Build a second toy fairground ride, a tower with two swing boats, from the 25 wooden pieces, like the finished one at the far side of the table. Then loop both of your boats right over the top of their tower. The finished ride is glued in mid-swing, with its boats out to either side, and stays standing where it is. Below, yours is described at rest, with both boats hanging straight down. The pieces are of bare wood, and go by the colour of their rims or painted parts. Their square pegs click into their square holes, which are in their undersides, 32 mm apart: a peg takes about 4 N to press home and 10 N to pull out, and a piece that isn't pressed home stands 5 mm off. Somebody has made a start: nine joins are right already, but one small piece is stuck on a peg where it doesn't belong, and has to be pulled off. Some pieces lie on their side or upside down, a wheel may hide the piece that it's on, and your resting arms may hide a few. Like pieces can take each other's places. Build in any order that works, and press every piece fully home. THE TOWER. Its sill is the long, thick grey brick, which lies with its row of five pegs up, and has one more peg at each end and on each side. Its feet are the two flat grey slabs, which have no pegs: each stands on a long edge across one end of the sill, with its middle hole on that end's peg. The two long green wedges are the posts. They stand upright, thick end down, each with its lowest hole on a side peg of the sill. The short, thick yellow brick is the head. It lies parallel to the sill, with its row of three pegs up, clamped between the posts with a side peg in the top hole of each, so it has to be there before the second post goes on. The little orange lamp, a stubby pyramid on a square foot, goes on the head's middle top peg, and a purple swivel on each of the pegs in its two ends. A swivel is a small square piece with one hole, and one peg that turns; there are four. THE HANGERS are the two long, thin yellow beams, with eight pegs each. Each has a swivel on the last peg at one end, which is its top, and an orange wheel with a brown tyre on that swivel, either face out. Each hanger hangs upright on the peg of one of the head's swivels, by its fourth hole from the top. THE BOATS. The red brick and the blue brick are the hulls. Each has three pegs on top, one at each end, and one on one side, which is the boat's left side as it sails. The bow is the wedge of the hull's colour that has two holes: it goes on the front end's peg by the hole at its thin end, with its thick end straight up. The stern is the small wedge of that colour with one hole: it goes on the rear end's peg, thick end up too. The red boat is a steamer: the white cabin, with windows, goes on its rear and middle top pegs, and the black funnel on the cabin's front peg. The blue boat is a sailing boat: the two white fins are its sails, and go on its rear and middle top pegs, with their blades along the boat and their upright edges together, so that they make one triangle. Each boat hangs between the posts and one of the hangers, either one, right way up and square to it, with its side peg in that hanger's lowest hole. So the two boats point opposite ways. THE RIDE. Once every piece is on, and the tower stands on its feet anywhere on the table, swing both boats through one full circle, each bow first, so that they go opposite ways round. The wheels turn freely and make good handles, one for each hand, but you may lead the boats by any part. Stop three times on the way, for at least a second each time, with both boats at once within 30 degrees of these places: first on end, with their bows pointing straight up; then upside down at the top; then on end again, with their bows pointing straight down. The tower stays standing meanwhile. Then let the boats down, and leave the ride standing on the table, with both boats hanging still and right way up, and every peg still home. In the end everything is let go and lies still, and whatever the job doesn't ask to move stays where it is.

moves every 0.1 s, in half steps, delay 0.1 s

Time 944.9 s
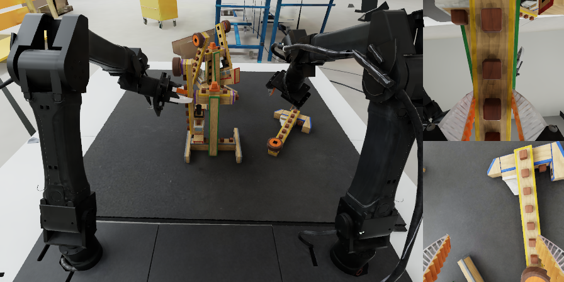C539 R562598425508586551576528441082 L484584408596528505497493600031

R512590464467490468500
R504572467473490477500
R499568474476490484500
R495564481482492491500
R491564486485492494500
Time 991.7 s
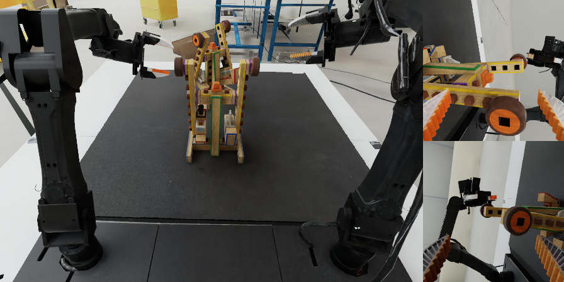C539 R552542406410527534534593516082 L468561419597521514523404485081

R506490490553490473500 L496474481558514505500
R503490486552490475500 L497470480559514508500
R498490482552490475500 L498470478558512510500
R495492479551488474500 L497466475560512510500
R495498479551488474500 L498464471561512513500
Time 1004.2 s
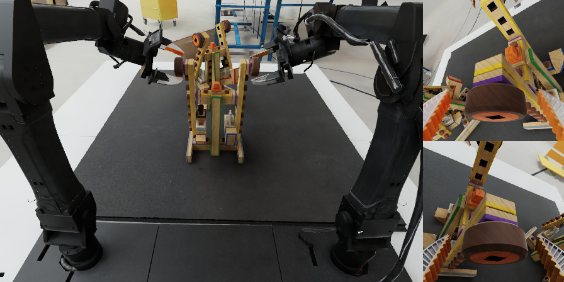C539 R530562408413543525504456590082 L478560407588541525498555416081

R501496498 L497508501
R501496498 L499508504
R501496498 L499508504
R501496498 L497508503
R501496498 L496510505
R501496498 L499510504
R501496498 L499510504
R500496500 L499508504
R500496500 L497508503
L497508503
L497508503
L499508504
L499508504
L499508504
L497506503
L497504501
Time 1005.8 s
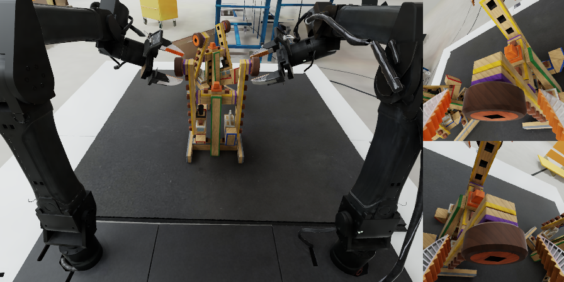C539 R530562408413542525504456590082 L478561408588541524498554416081

hold
hold
hold
R500498500502500501460 L500502500499500502460
R500498500502500501460 L500502500499500502460
R500498500500500500477 L499502502499500502478
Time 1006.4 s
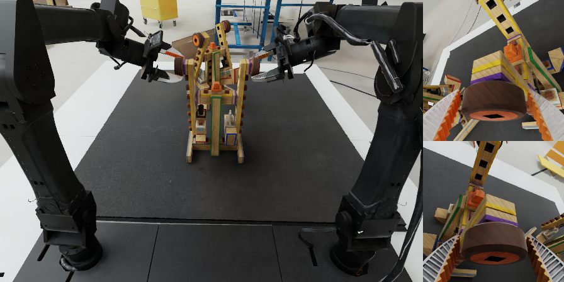C539 R530562408413542525504455589057 L478561408588541524498554416057

R500500500500500500489 L497502501499500502489
R500498500500500500489 L497502501499500502489
R500498500500500500489 L499502502499500502489
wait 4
R501500513 L498502489
R500502528 L500502477
R500506545 L499508457
R500512560 L499514442
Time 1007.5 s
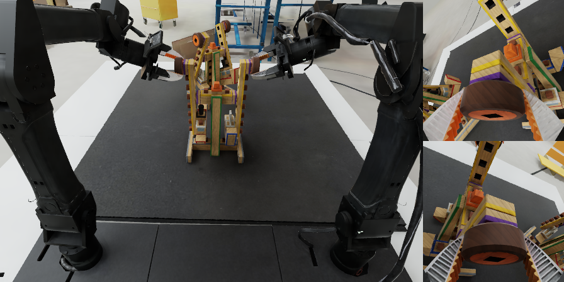C539 R530562409414543526504455589051 L478561407588541525498555416051

R499520564 L499520431
R500526562 L500526434
R499536558 L501530441
R501542558 L502534445
R501550554 L504538450
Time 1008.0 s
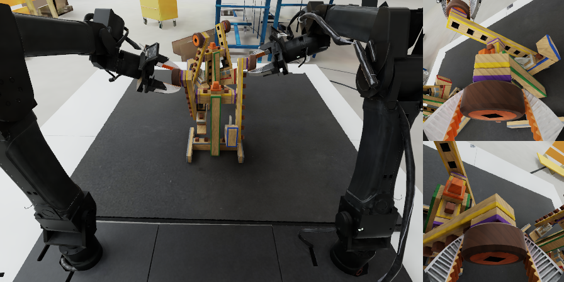C539 R529564420414543526504455589051 L477565396588542524498554416051

R501558554 L505542453
R502566550 L505544459
R501574548 L504544467
R500576539 L503540475
R499574532 L503534482506498500490
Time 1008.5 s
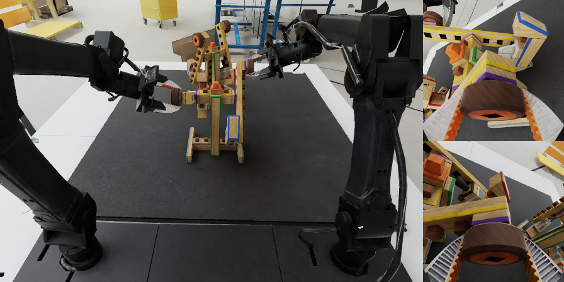C539 R529571427414543527505454589051 L477576387588542522497552414051

R499570525 L502524488509498499490
R501562520 L503510493509498499490
R501564515495496502490 L504504495508498501490
R500564511495496502490 L504502495506498500490
R500568511495496502490 L503506493
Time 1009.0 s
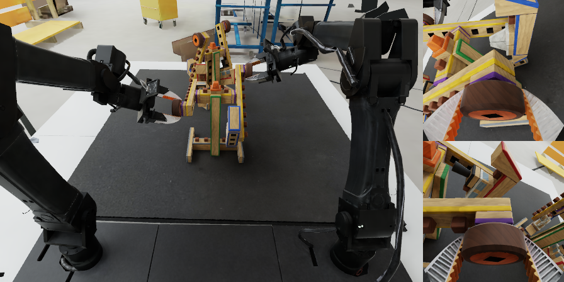C539 R529575430414543527504453588051 L477582386588542523497552415051

R501570509492498503490 L503510493
R501574509492498503490 L503510493
R499574508490498503490 L503512493
R500568506490498503490 L504508495
R500562504490498503490 L504504495
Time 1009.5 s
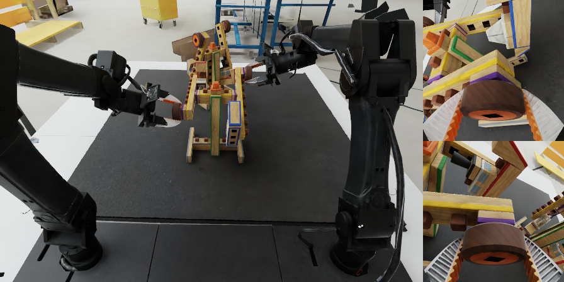C539 R529578431414542528504451587051 L477584385588541523497554416051

R500560504490498503490 L504500495
R499558502489498502490 L502500494
R499556502489498502490 L502500494
R499556502489498502490 L502500494
R501556503489498502490 L502500494
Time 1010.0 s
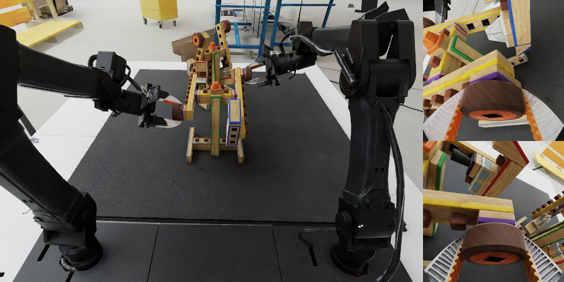C539 R529578431414542528504451587051 L477584385588541524497554416051

R501556503489498502490 L502500494
R500550500489498502490 L502500494
R501540498490498503490 L501498496
R501536498492498503490 L501496496
R499536497492498503490 L503496497
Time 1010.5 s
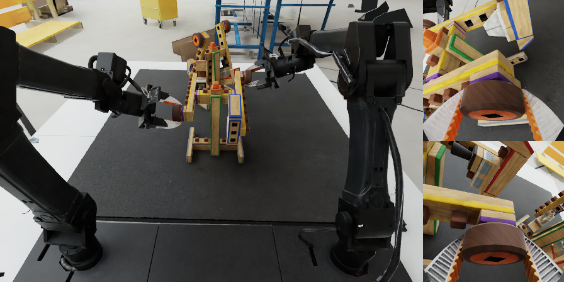C539 R529581432414543527504452588051 L477585385588542524498554416051

R499536497492496503490 L503496497
R499534497490498503490 L501496496
R499534497490498503490 L501496496
R499534497490498503490 L501496496
R499534497490498503490 L501496496
R499532497490498503490 L501496496
R499532497490498503490 L501496496
R499530497493498502490 L501496496
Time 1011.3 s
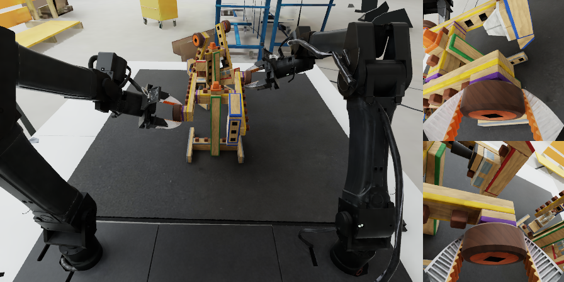C539 R529582432413542527504453588051 L477585385587542525498554416051

R500524496493498502490 L501496496
R500522496495498502490
R501522496
R500522496
R500522496
R499522497
R501522498
R501520498
R499520497
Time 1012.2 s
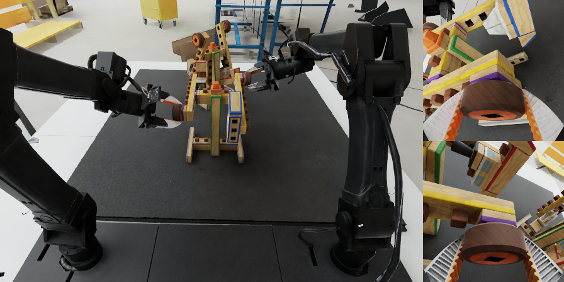C539 R529583432413542527504453588051 L477585385587542525498555416051

R499520497
R499520497
R499520497
R499520497
R501520498
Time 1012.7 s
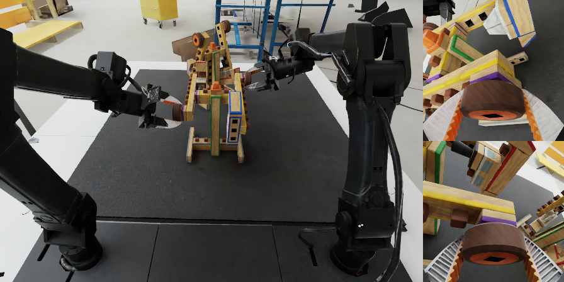C539 R529583432413542527504453588051 L477585385587542525498555416051

R501522498
R499520497
R499516497
R500516496
R500516496
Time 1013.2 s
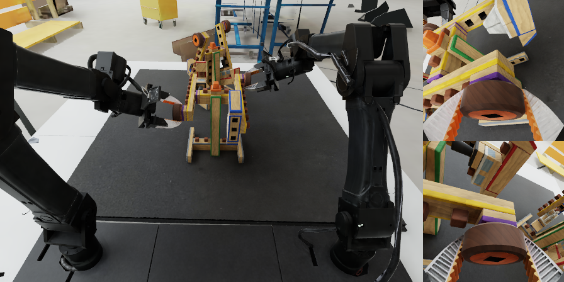C539 R529583432413542526504454589051 L477585385587542525498555416051

R500516496
R500516496
R500514496
R499514497
R499512497
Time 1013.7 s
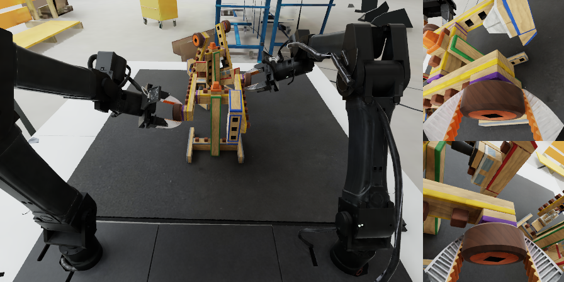C539 R529584432413542526504454589051 L477585385587542525498555416051

R499512497
R500530496 L501518503
R500548494 L500538504
R500564489 L501554509
R499568487 L501564515
R498564482 L501566526
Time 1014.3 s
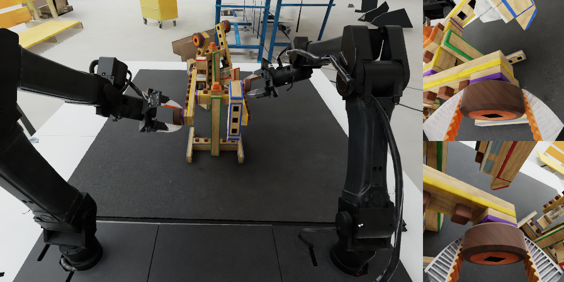C539 R530590431413542526504454589051 L477589385587542525498554416051

R498560478 L501562530
R497554473 L501558537
R499546470 L499554540
R499532470 L499550547
R501524468509500499490 L498548551
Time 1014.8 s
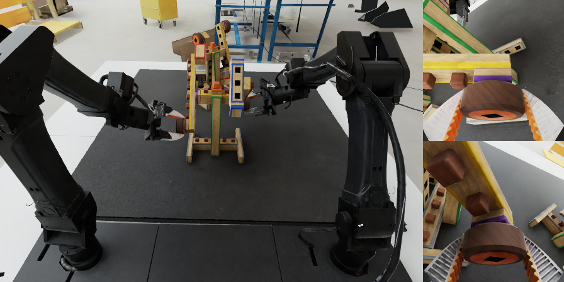C539 R530604424412542523504459591051 L478600390588542524498553415051

R503514469510502495490 L497540557
R505510470514504492490 L495536562
R506500485512504492490 L495524547
R505498482512504492490 L494518549506500500490
R506498483510504491490 L493514547506500500490
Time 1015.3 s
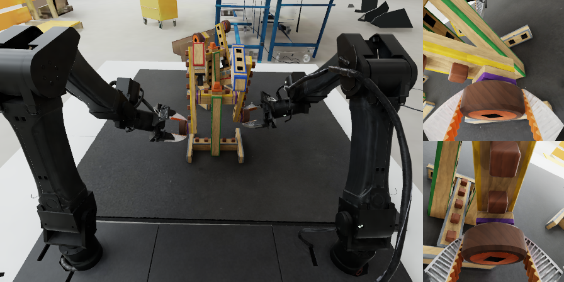C539 R529609416411540522504459591051 L478606397588542523498552414051

R506500474507504492490 L493516553508500501490
R505496487505504491490 L494510543508500501490
R504496489505504491490 L494506538508500501490
R504494489505504491490 L495506536506500500490
R504496484505504491490 L493504540506500500490
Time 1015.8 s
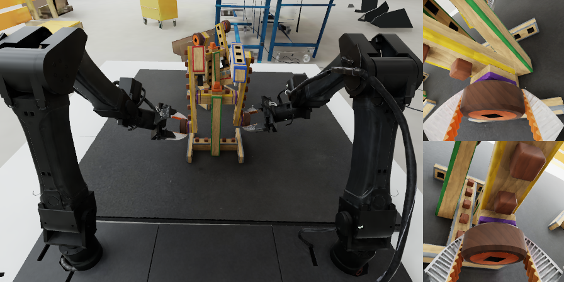C539 R529610412411539523504457590051 L478608401588542523498552414051

R504496484505504491490 L493504540506500500490
R505494487504506491490 L494502538506500500490
R504496484504506491490 L493502540506500500490
R504494491504506491490 L495502535506500500490
R503494497502506490490 L496500528506500500490
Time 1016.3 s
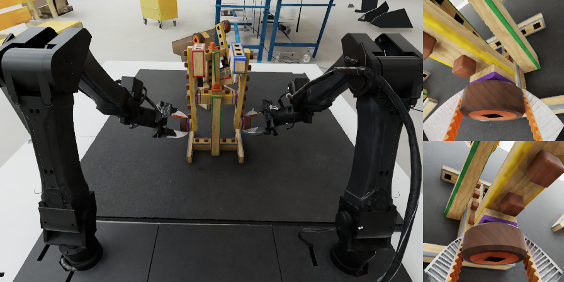C539 R529610408411539523504456590051 L478609405587543523498551414051

R505494504501506492490 L495500524507500498490
R505494504501506492490 L493500523507500498490
R505494504501506492490 L493500523506500500490
R505494504501506492490 L496500522506500500490
R505494504501506492490 L493500523506500500490
R505494504501506492490 L495500524507500498490
R505494504501504492490 L496500522507500498490
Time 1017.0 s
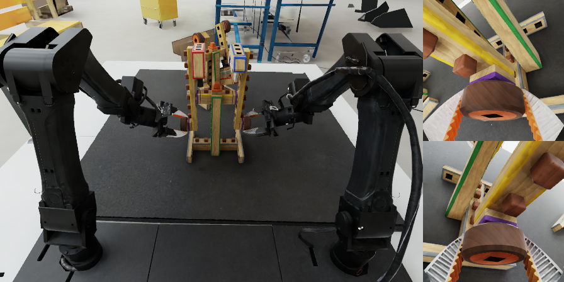C539 R529610408411540524504455589051 L478609405587543523498551414051

R504496501500504494490 L494500521506500500490
L496500522507500498490
L496500522507500498490
L493500523506500500490
L496500522506500500490
